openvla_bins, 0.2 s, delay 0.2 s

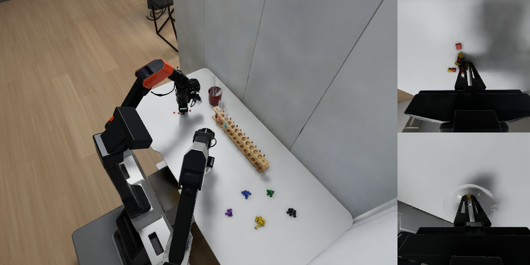R 17 170 1110, 1 57 82, 97 19 -14, 7. L -87 -114 1314, 1 57 82, 13 81 -57, 7. Camera 1025, -1 -57 -82

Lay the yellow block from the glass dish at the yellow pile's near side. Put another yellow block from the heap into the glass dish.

129 121 116 128 128 129 5 128 122 115 127 128 129 1
